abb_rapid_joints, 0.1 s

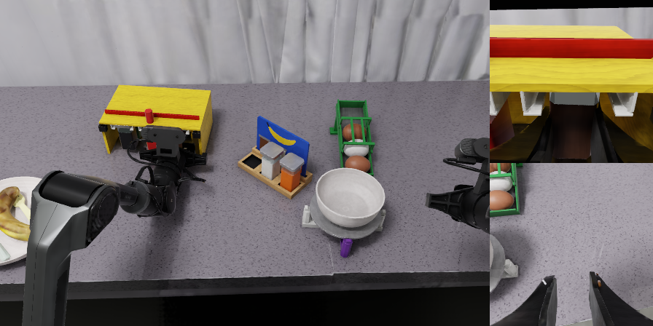R joints -25 45 -50 15 54 -18, 232 -351 185, 73 -14 -67, -18 -98 0, 24. L joints -20 123 -67 -18 -48 12, 552 143 42, 99 -11 -9, -11 -99 -2, 32. Camera -251 0 726, 72 0 -69, 0 -100 0
T_ROB_R: MoveAbsJ [-25.4,44.6,-50.2,14.8,53.9,-18.0], vmax, fine, tool0;
T_ROB_R: g_MoveTo 23.5;
T_ROB_L: MoveAbsJ [-20.1,122.6,-66.5,-18.4,-47.7,11.5], vmax, fine, tool0;
T_ROB_L: g_MoveTo 32.1;

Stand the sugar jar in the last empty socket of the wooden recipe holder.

T_ROB_R: g_MoveTo 23.9;
T_ROB_L: MoveAbsJ [-20.9,120.0,-60.8,-17.9,-50.3,9.6], vmax, fine, tool0;
T_ROB_L: g_MoveTo 0.0;
